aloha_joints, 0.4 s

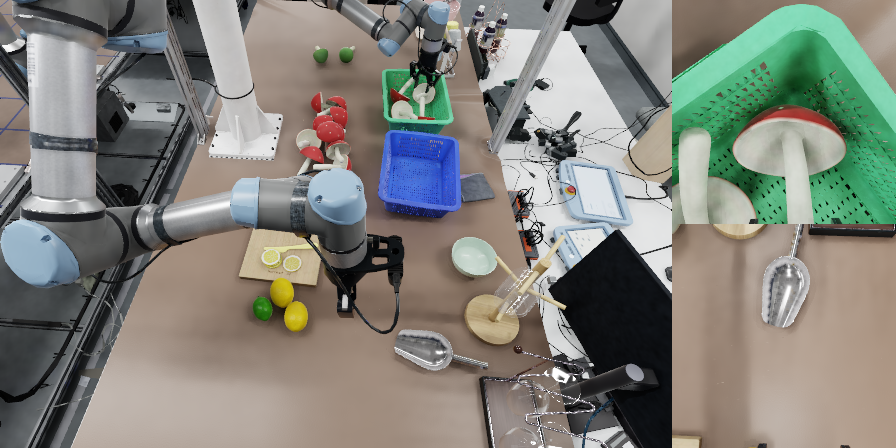R joints 101 -96 110 -107 131 -8, 434 -835 332, 10 -6 -99, -1 -100 5, 52. L joints -53 -142 -58 -102 -125 -102, 704 232 102, 0 0 -100, 82 -58 0, 51. Camera 420 -1130 1011, -3 57 -82, 100 6 1
[-0.931, -2.483, -1.018, -1.775, -2.173, -1.783, 0.58, 1.758, -1.667, 1.928, -1.860, 2.295, -0.146, 0.59]

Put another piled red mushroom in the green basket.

[-0.937, -2.474, -1.103, -1.695, -2.176, -1.778, 0.59, 1.758, -1.667, 1.928, -1.860, 2.295, -0.146, 0.59]
